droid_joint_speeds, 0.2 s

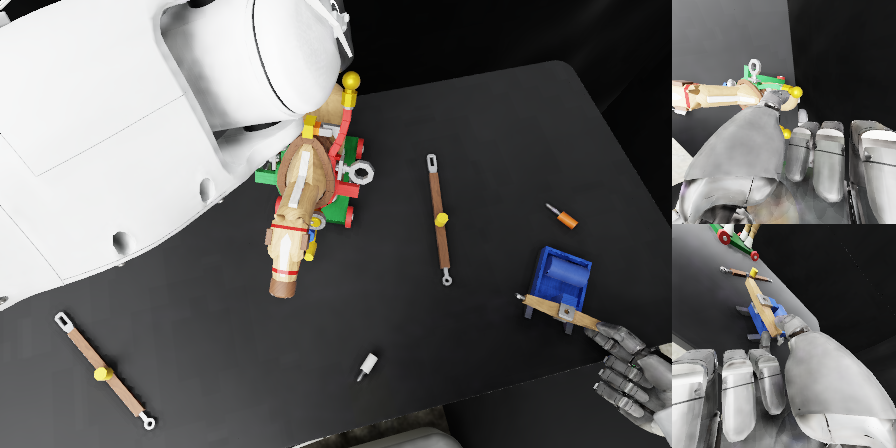R joints 72 -89 -46 106 40 11 20, 254 -361 58, 86 51 -2, 3 -2 100, 21, tips -39 -86 193, -36 -112 193, -18 -80 94, 2 -81 88, 23 -81 82. L joints 129 -16 -34 80 -114 20 6, 590 23 340, 53 36 -76, 58 -82 1, 31, tips -41 80 195, -40 119 195, -17 77 97, 3 78 91, 24 78 85. Camera 265 36 727, 33 -7 -94, -21 -98 0

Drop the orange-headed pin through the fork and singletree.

[-0.06, -0.12, -0.08, -0.04, -0.12, 0.16, 0.01, 0.75, 0.000, 0.000, 0.000, 0.000, 0.000, 0.000, 0.000, 0.000, 0.000, 0.000, 0.000, 0.000, 0.000, 0.000, 0.000, 0.00, 0.00, 0.00, 0.00, 0.00, 0.00, 0.00, 0.66, 0.000, 0.000, 0.000, 0.000, 0.000, 0.000, 0.000, 0.000, 0.000, 0.000, 0.000, 0.000, 0.000, 0.000, 0.000]
